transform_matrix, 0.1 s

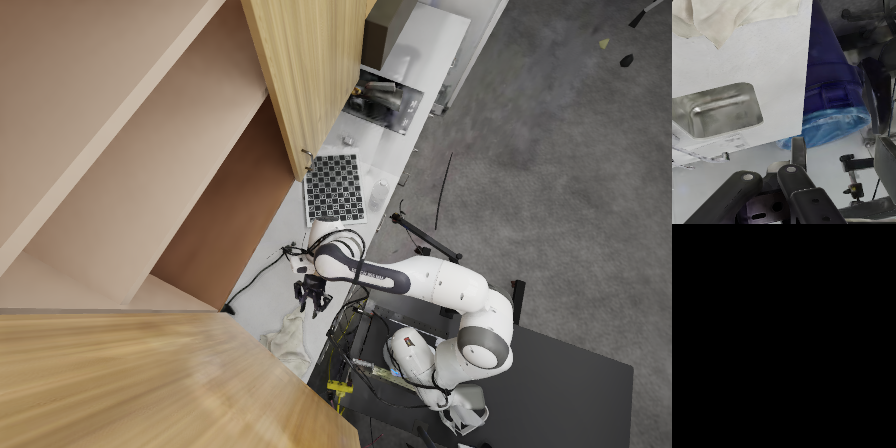R 403 -32 329, -8 79 -61, -96 9 25, 45. Camera 317 -65 1337, 10 -28 -96, -94 -35 0
matrix: -0.254 -0.964 -0.081 0.403 -0.608 0.094 0.788 -0.032 -0.752 0.249 -0.610 0.329; gripper: 0.045

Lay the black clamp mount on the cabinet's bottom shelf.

matrix: -0.250 -0.963 -0.100 0.446 -0.744 0.125 0.656 -0.057 -0.619 0.239 -0.748 0.261; gripper: 0.044
